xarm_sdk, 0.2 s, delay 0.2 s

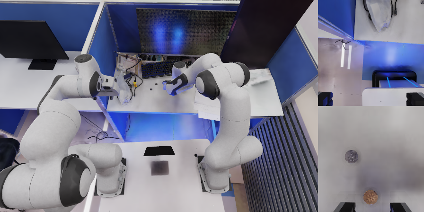R 545 -124 44, 0 0 -100, 0 -100 0, 35. L 319 314 327, -5 0 -100, 0 -100 0, 78. Camera -186 16 1115, 49 -1 -87, -3 -100 -1
right.set_servo_cartesian([545.3, -124.5, 43.9, 179.9, -0.2, -0.2])
right.set_gripper_position(381)
left.set_servo_cartesian([318.9, 314.1, 327.4, -179.8, 2.8, -0.2])
left.set_gripper_position(845)

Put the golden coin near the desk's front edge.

right.set_servo_cartesian([543.0, -121.1, 27.8, 179.9, -0.1, -0.1])
right.set_gripper_position(379)
